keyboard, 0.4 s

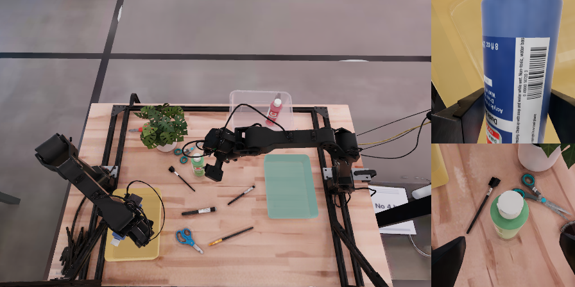R -21 849 349, -55 82 16, 29 0 96, 77. L -318 972 155, -25 96 9, 89 26 -37, 48. Camera 1035, 0 90 43, 100 0 0

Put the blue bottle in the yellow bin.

L> d2 f26 s1 x43
